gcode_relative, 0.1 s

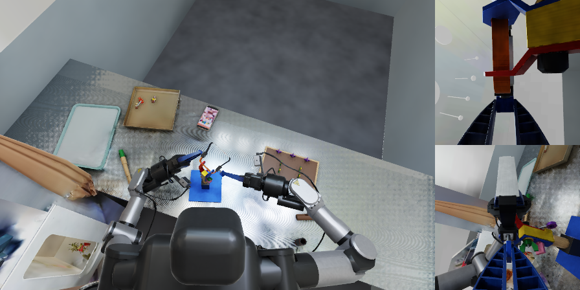R 345 -80 256, 31 94 -17, 31 -27 -91, 6. L 440 32 255, 31 -86 42, 35 -30 -89, 21. Camera 30 -36 1193, 43 -1 -90, 1 -100 2

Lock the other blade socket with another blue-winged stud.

T1 G91 G1 X1.2 Y1.9 Z-0.1 A0.1 B0.1 C0.0 S0.0
T2 G91 G1 X0.0 Y0.0 Z0.0 A0.0 B0.0 C0.0 S0.0
